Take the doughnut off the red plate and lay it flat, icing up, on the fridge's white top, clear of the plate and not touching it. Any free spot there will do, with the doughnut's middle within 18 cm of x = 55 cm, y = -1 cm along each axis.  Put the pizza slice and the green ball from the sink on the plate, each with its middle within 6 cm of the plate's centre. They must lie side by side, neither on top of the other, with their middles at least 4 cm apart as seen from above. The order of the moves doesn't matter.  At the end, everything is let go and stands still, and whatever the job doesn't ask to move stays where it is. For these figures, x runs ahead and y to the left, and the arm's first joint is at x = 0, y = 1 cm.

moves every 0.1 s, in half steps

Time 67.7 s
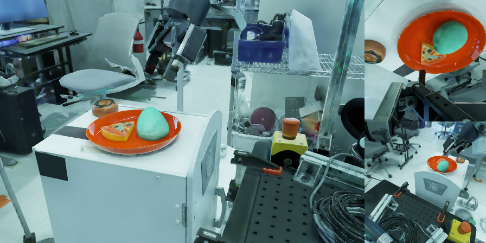C524 R488543394457584467554494416077e589422349

R522504482496502494500
R520500485498500495500
R515496487
R510492489
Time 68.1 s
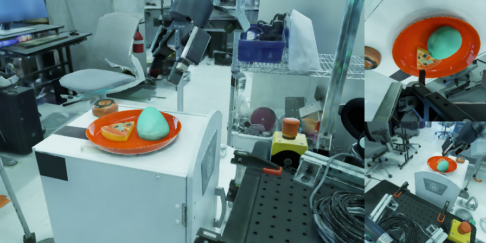C524 R490544392459585466553492416077e590422349

R504492493
R502494496
hold
hold
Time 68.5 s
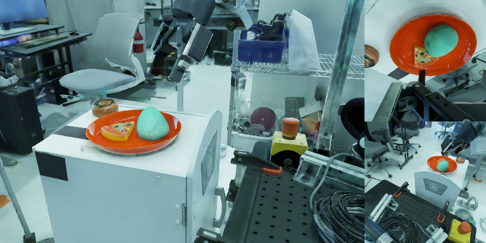C524 R491543392459585466553492416077e592422349

hold
hold
hold
hold
R499504502
R499504502
R499504502
hold
hold
R499504502
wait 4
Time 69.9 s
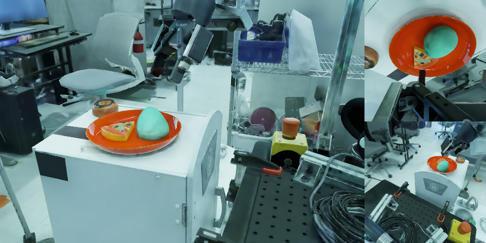C524 R491544391459585466553492416077e592422349

R496498503
R496498503
R496498503
R496498503
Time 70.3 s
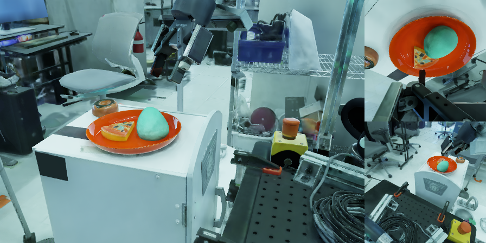C524 R491544391459585466553492416077e592422349

done
